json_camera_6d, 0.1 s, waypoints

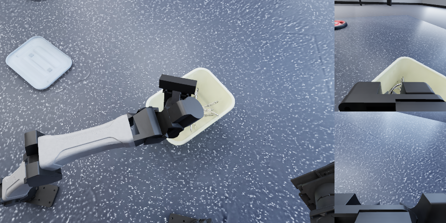R 337 183 429, 61 -5 79, 49 81 -33, 46. L 44 -51 615, 23 -68 69, 97 20 -12, 7. Camera 717, -1 -37 -93
{"right": {"position": [0.337, 0.183, 0.429], "rotation": [0.626, -0.588, -0.512, 0.491, 0.807, -0.327], "gripper": 0.046}, "left": {"position": [0.044, -0.051, 0.615], "rotation": [0.056, -0.703, -0.709, 0.971, 0.203, -0.125], "gripper": 0.007}}

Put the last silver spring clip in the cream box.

{"right": {"position": [0.330, 0.190, 0.432], "rotation": [0.632, -0.599, -0.493, 0.504, 0.800, -0.325], "gripper": 0.044}, "left": {"position": [0.047, -0.044, 0.656], "rotation": [0.063, -0.715, -0.696, 0.976, 0.190, -0.106], "gripper": 0.000}}
